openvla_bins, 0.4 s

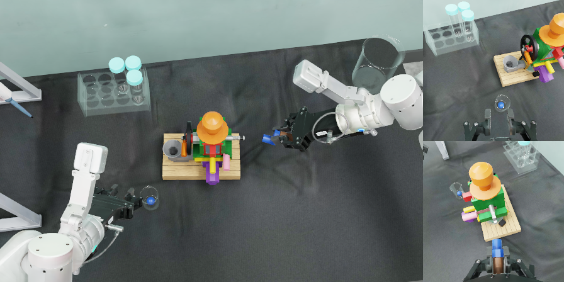R 134 -12 1037, -76 20 61, 22 -81 54, 16. L -167 97 971, 23 -33 92, 97 20 -17, 24. Camera 1083, 0 -44 -90

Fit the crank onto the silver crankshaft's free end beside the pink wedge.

119 127 137 144 127 85 0 125 128 128 125 120 138 89
